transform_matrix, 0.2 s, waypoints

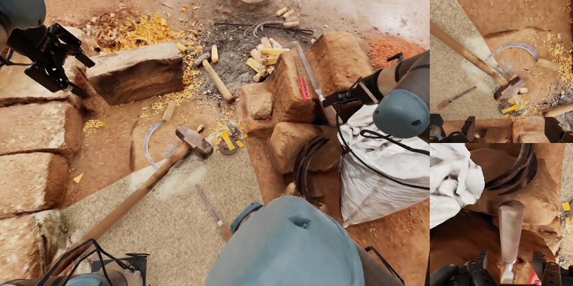R 447 -440 367, 42 5 -91, -10 99 0, 62. L 478 250 449, -3 -47 -88, 100 -7 0, 87. Camera 87 4 844, 45 -11 -89, -10 -99 7
right matrix: -0.904 -0.103 0.416 0.447 -0.092 0.995 0.046 -0.440 -0.419 0.003 -0.908 0.367; gripper: 0.062
left matrix: 0.063 0.997 -0.033 0.478 0.881 -0.072 -0.468 0.250 -0.469 0.000 -0.883 0.449; gripper: 0.087

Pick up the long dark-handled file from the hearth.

right matrix: -0.903 -0.104 0.416 0.452 -0.093 0.995 0.046 -0.439 -0.418 0.003 -0.908 0.356; gripper: 0.048
left matrix: 0.064 0.997 -0.033 0.478 0.881 -0.072 -0.468 0.250 -0.469 0.001 -0.883 0.449
